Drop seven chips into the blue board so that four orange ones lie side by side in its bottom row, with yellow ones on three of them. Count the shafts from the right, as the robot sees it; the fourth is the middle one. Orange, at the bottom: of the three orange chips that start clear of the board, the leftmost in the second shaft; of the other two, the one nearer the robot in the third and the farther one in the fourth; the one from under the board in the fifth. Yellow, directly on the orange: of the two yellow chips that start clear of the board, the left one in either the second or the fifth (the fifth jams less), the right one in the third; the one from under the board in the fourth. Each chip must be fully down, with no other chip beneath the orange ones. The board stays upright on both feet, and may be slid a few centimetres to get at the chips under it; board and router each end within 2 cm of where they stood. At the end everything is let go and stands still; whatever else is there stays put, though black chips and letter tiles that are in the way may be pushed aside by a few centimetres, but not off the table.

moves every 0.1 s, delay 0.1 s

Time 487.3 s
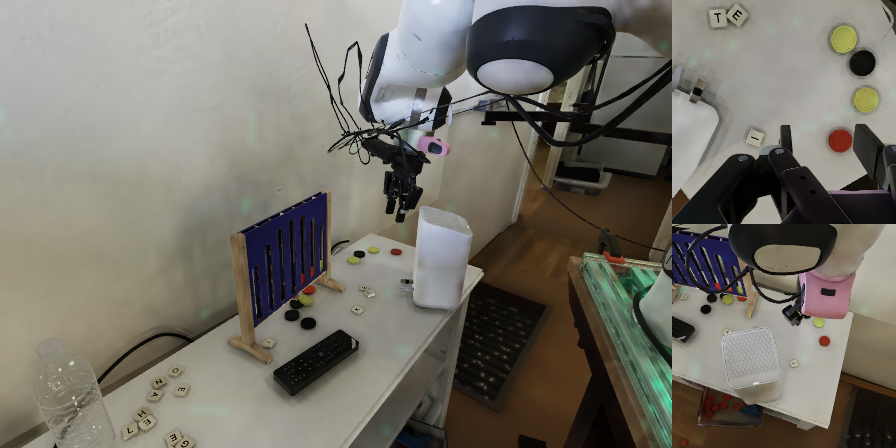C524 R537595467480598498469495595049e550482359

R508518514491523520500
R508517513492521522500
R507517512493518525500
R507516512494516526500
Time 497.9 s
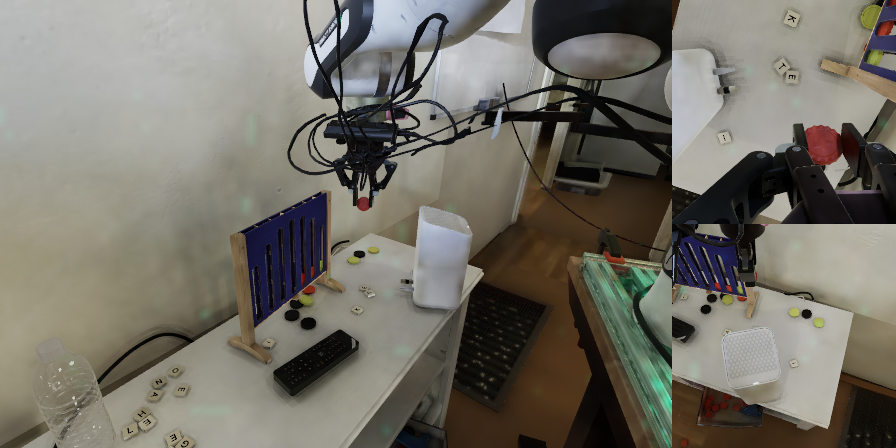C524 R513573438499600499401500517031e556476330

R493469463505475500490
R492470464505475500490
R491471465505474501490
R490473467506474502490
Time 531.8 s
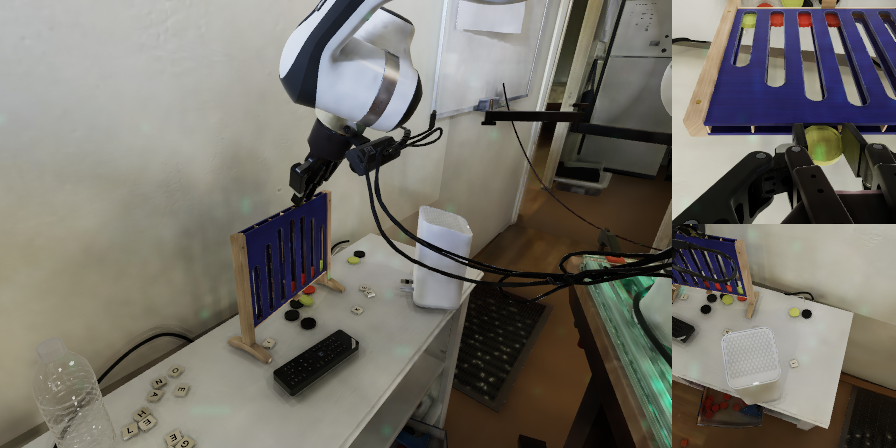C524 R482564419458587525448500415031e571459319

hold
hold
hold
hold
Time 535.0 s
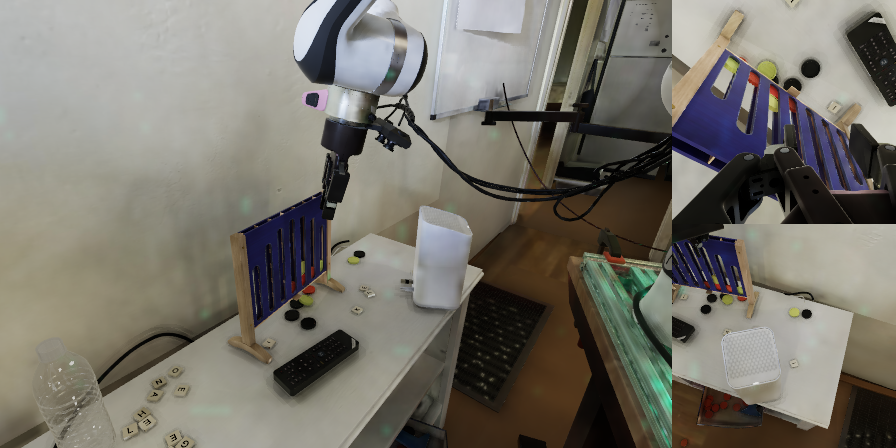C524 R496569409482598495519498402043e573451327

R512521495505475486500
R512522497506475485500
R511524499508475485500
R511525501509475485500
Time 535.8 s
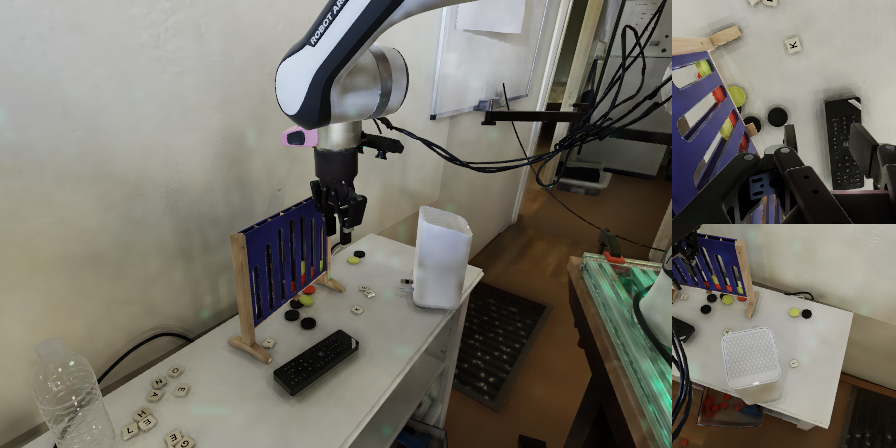C524 R503581404509600503567497426043e568459323

R509525506516475488500
R509524506517475489500
R509523506518475489500
R510523507518475490500
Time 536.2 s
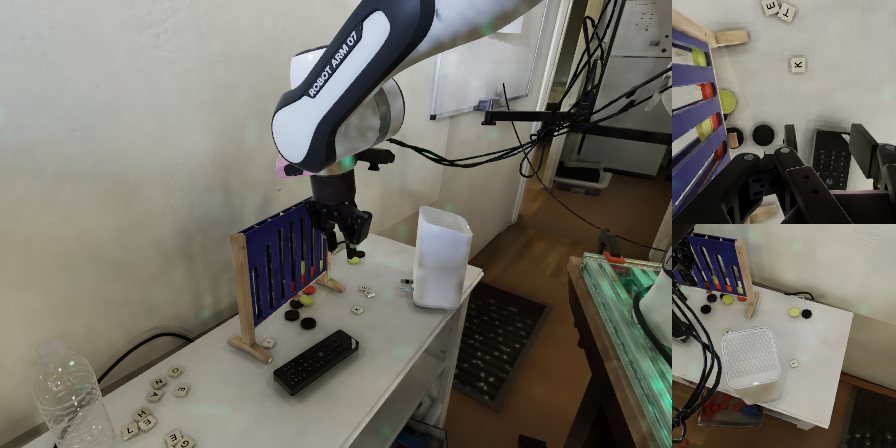C524 R504588403515597518583497444043e567465318

R510516508515482493500
R511514509514483494500
R511512510513484495500
R511511509513485496500
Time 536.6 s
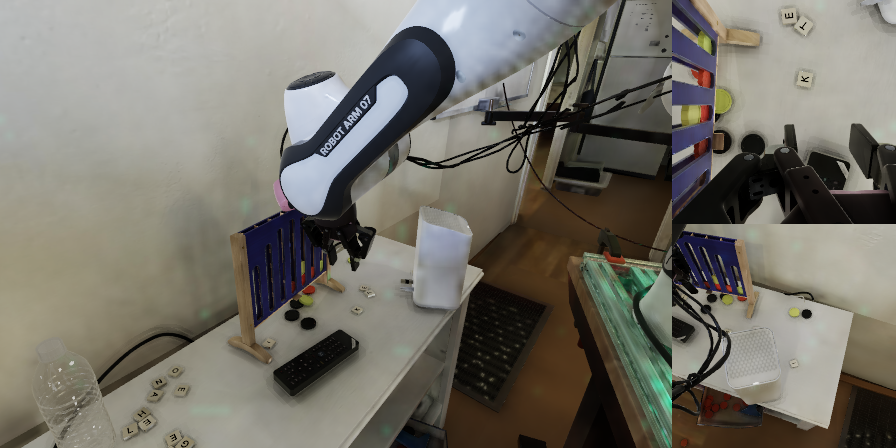C524 R505592404516595528590498457043e568469313

R510508508511489497500
R509506508512488497500
R509505508513486497500
R509506508513484496500
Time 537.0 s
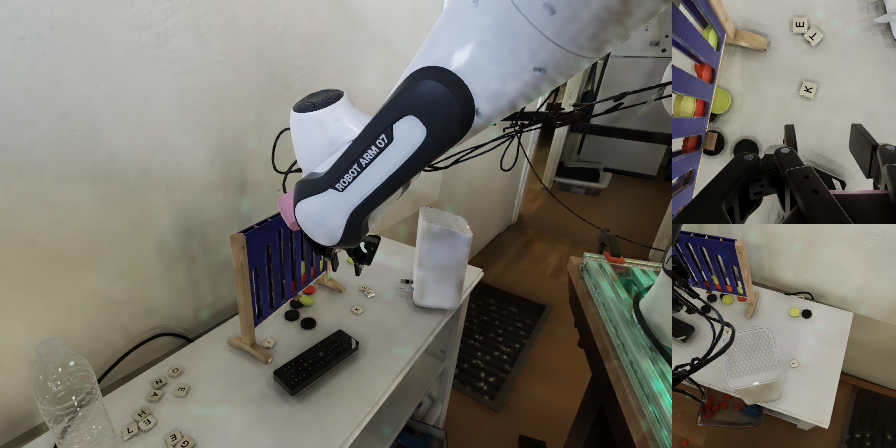C524 R506595404514592537595499468043e569472309

R510506508513485497500
R510505508512487497500
R509502508510491498500
R507499508508494499500
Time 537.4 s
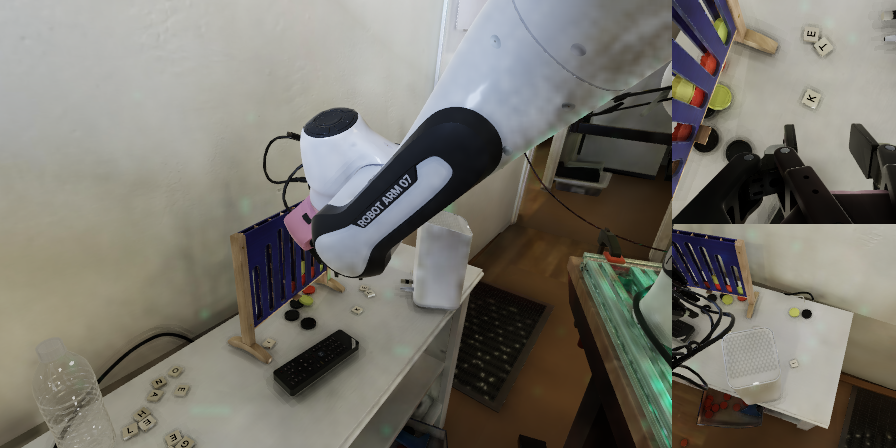C524 R508598404511588545598498481043e570475306

R505497508506496499500
R504496508505497500500
R504497508505498500500
R504497507505499500500
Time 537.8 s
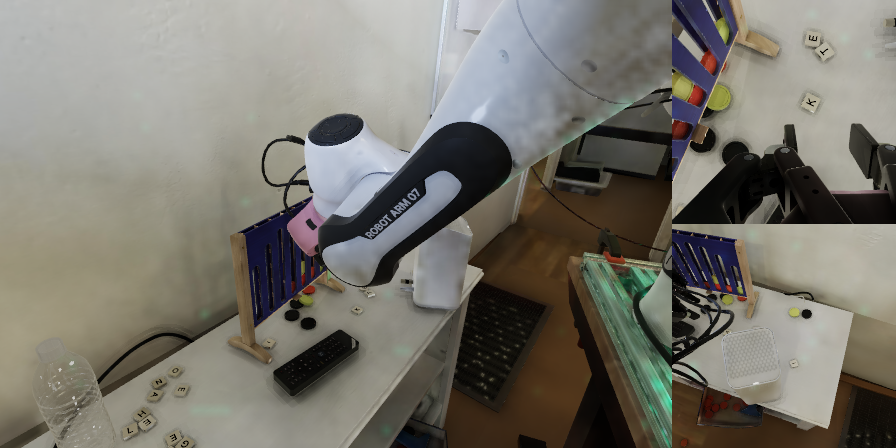C524 R508597405510588547598499482043e571476305

R504498505504499499500
R503498503503499500500
R501498502
R500498502
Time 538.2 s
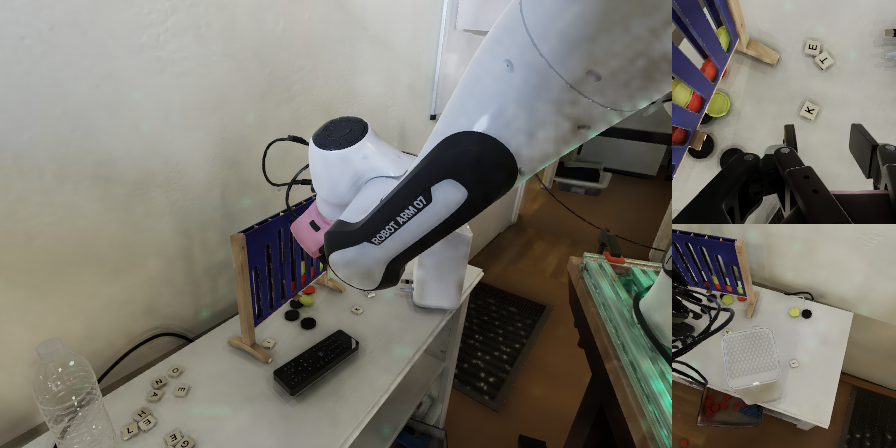C524 R509597406509586550599499484043e571477304

R500499501
hold
Re497489510
Re495478520
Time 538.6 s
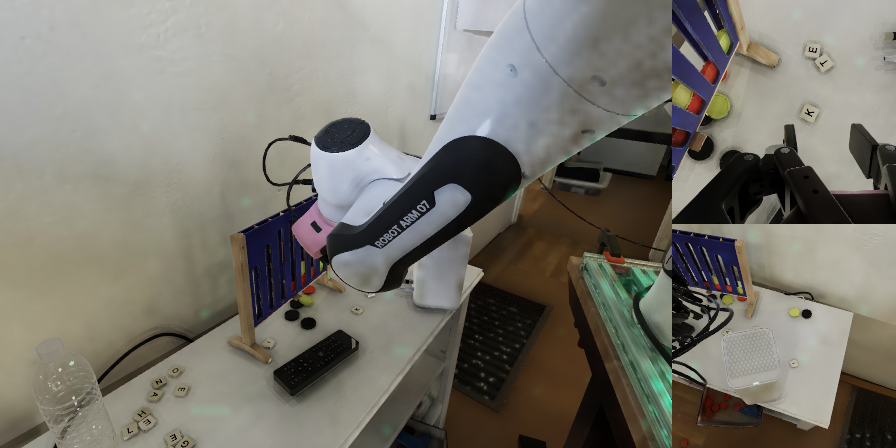C524 R509597406509586551599499484043e571476304

Re493468530
R500502495496501501500e492458541
R499502493494501501500e493453547
R498499492494501502500e495452550
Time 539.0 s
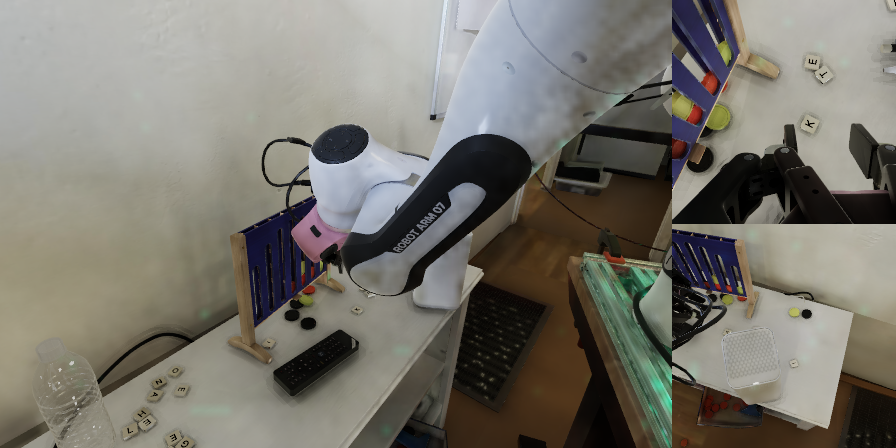C524 R509597408510584554599498484043e569470311

R499498493495501501500e498456550
R501499494497501501500e500462547
R503501496e501470544
R504504498e500477542
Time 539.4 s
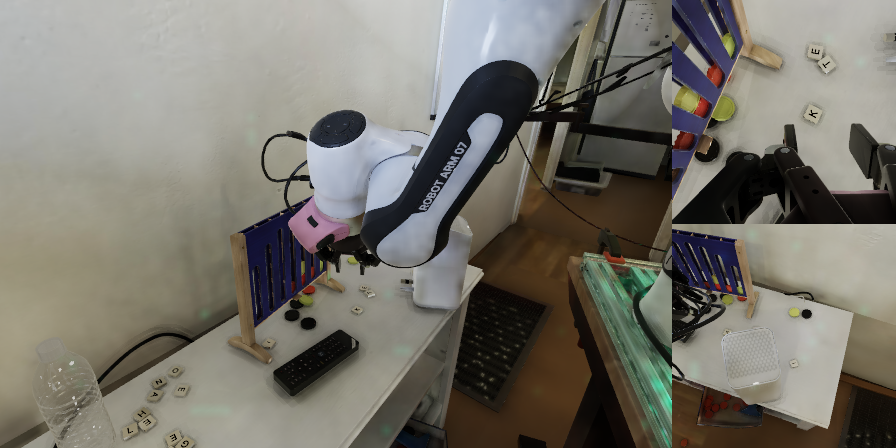C524 R508595406509587549599500483043e568458325

R504506500e499482541
R503506503e499485542
R503504505e500487544
R501501507e502487546
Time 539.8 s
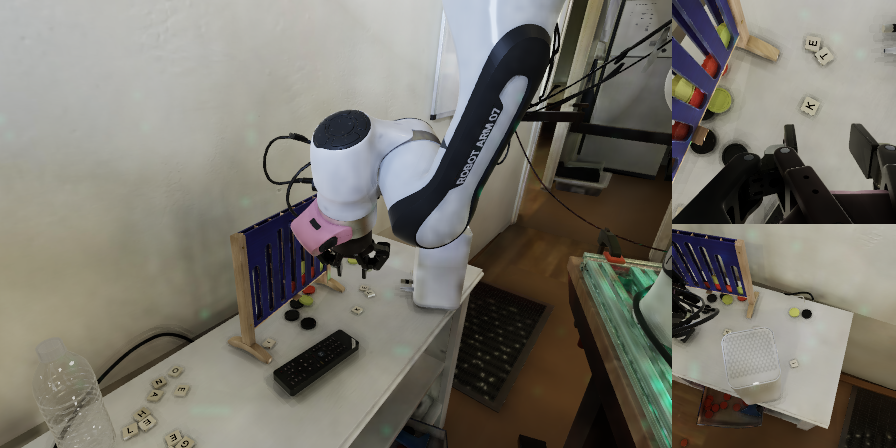C524 R509598404508587548599500483043e569451339

R499497507e504487548
R497495506e507487549
R497495505e508489550
R498497503
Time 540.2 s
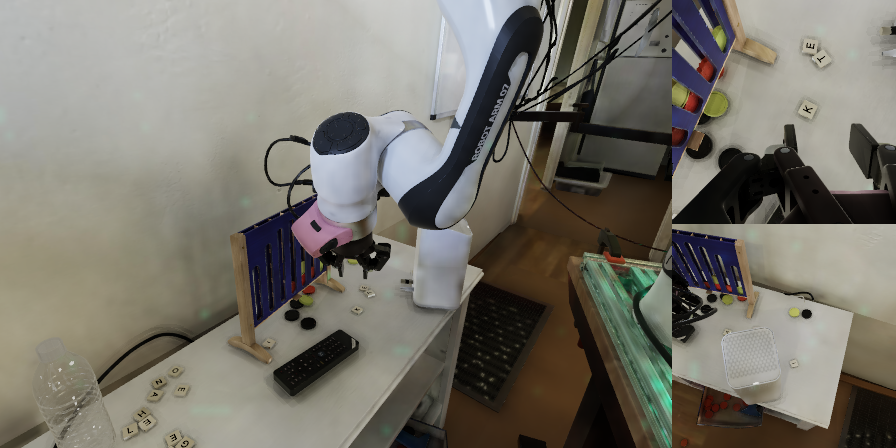C524 R509597406510587549598499482043e569448351

hold
R501503499
R502504497
R501504497
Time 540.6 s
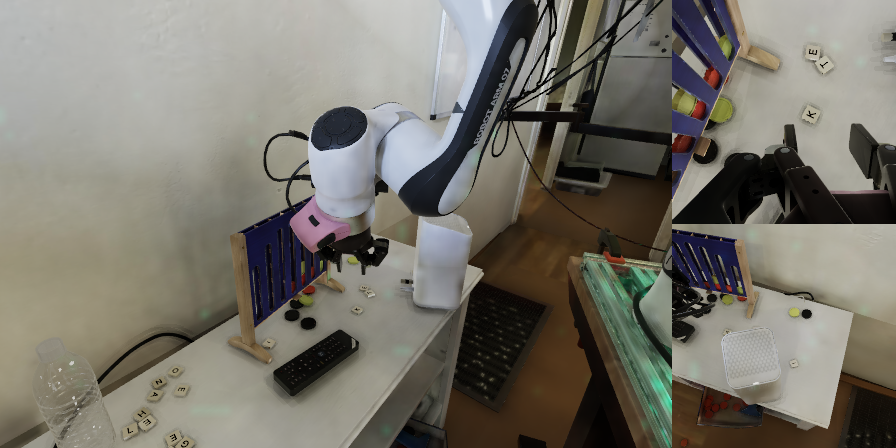C524 R509596406509586550598499482043e571446357

R501504500
R501503503
R501503504
R501502502
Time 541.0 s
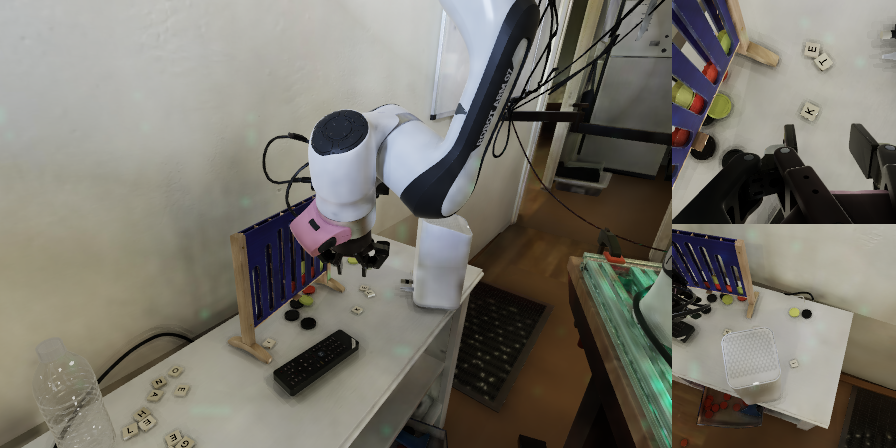C524 R509596406510586550598499483043e571446357

R500502500
R499502499
R499502499
R499502499
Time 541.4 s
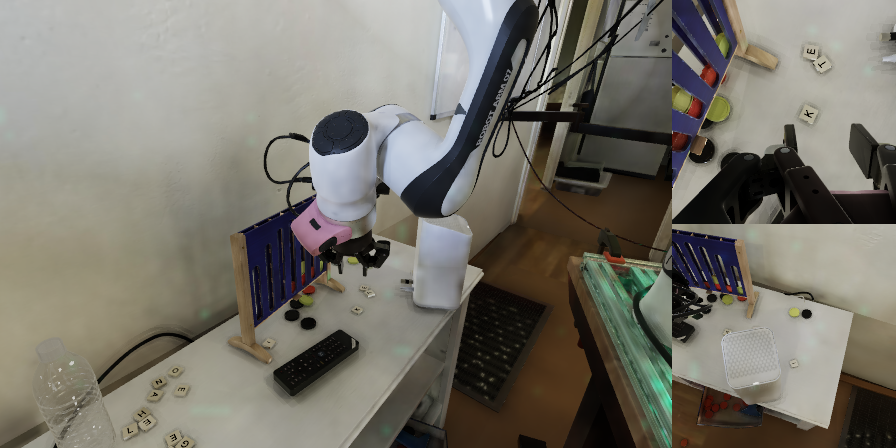C524 R510597406510586550598499483043e571446358

hold
hold
R498500500
R498500500
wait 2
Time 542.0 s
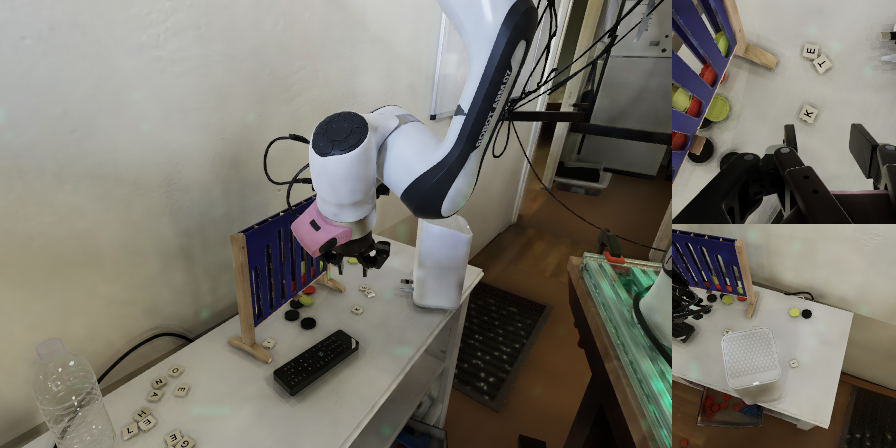C524 R509597406510586550598499483043e570447357

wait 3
R501503500505497500500
R503505501510494501500
R500512503516489502500
R497518504519487503500
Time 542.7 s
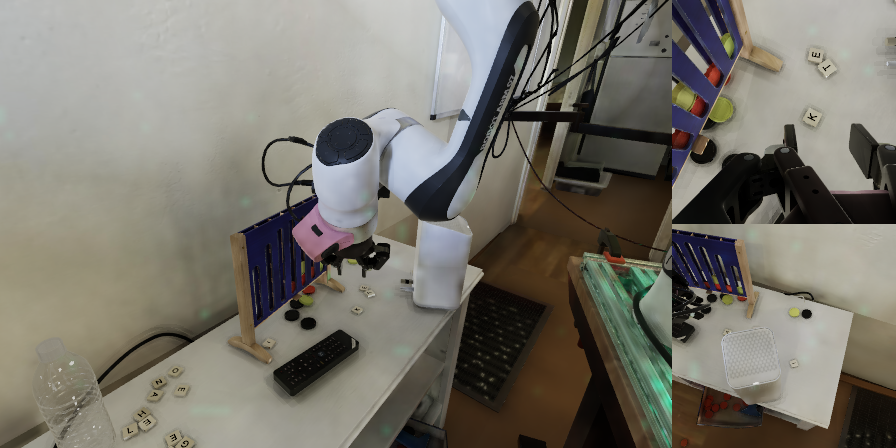C524 R509598407506582557599501488043e568449354

R494522505520484505500
R490523508519483506500
R485521512518481507500
R481520514517480508500
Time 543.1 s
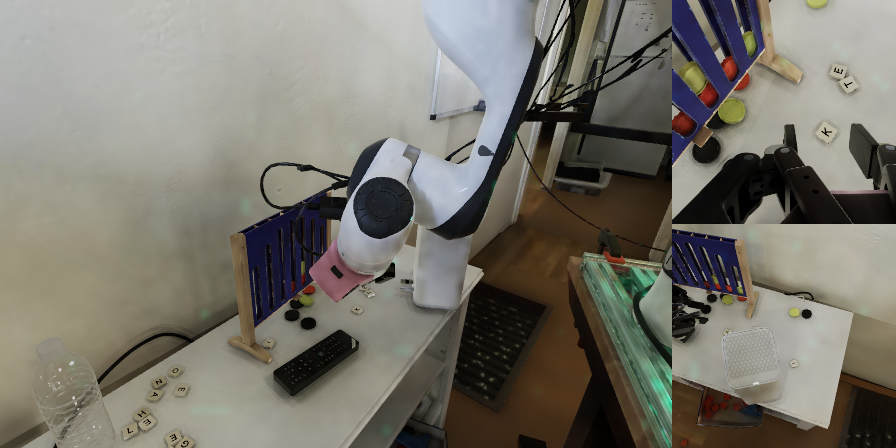C524 R508604408490570571599507507043e563457343

R478519515515479509500
R477519514513478510500
R477518513512478511500
R476516514511477511500
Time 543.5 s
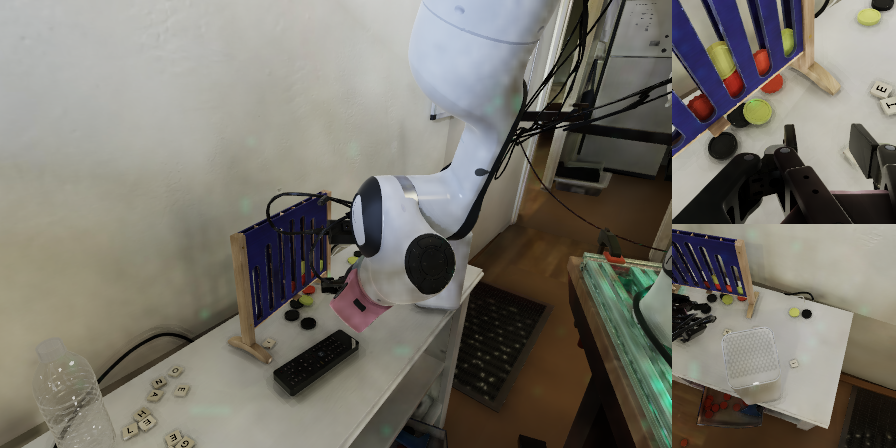C524 R502611412464557574593514534043e558469333

R481510510508484509500
R481509507506485508500
R481507504505485508500
R482506503504485508500
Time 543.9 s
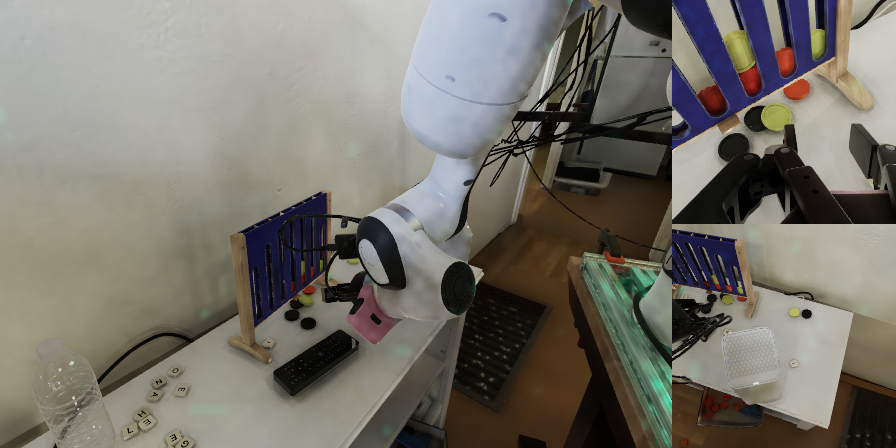C524 R497615415449549570585517550043e555477331

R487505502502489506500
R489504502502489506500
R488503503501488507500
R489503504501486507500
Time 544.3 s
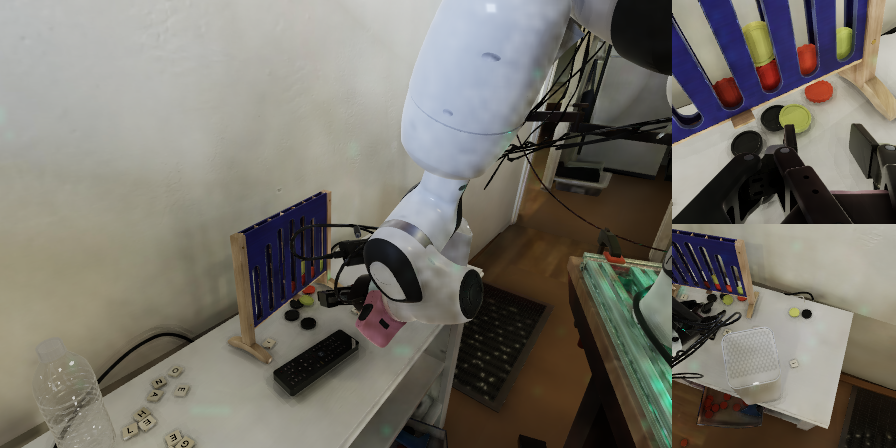C524 R495616416439546565578519560043e554481330

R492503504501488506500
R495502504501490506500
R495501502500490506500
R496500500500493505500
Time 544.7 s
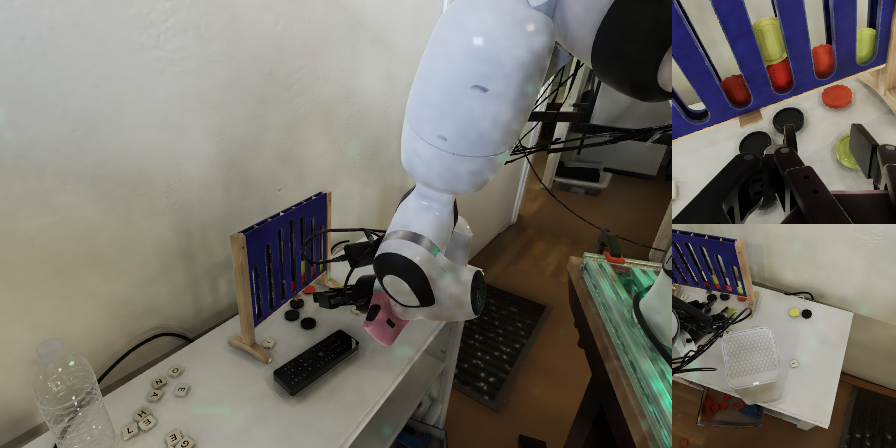C524 R492618418429542557569522569043e553485331

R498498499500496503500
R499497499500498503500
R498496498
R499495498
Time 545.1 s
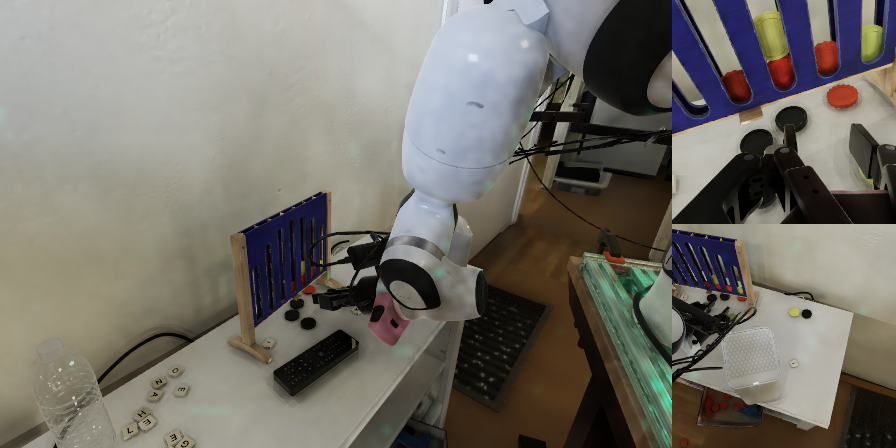C524 R492619418428541556567522571043e552487331

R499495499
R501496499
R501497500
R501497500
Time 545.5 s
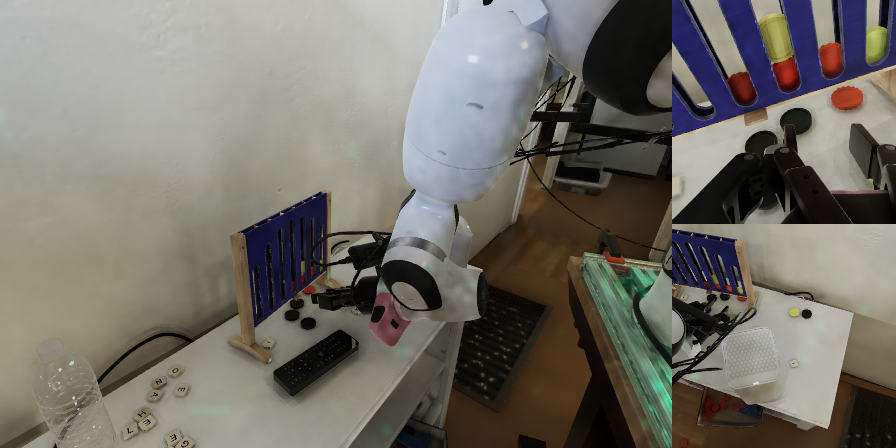C524 R491619417426540555566523572043e552487331

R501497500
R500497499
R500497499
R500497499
